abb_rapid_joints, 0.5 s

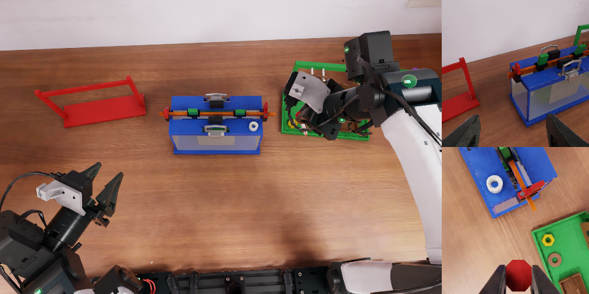R joints 6 90 92 -70 -20 -54, 345 -158 245, 30 37 -88, 87 -48 10, 17. L joints 39 33 29 -25 64 27, 232 250 248, 88 -44 -21, -45 -89 0, 47. Camera 72 27 797, 35 -1 -94, -4 -100 0
T_ROB_R: MoveAbsJ [5.5,90.4,91.6,-69.6,-19.6,-53.5], vmax, fine, tool0;
T_ROB_R: g_MoveTo 17.0;
T_ROB_L: MoveAbsJ [39.1,33.0,28.8,-25.1,64.1,27.4], vmax, fine, tool0;
T_ROB_L: g_MoveTo 47.0;

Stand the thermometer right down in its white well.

T_ROB_R: MoveAbsJ [10.8,84.6,85.6,-49.5,-36.1,-38.7], vmax, fine, tool0;
T_ROB_R: g_MoveTo 0.0;
T_ROB_L: g_MoveTo 46.3;
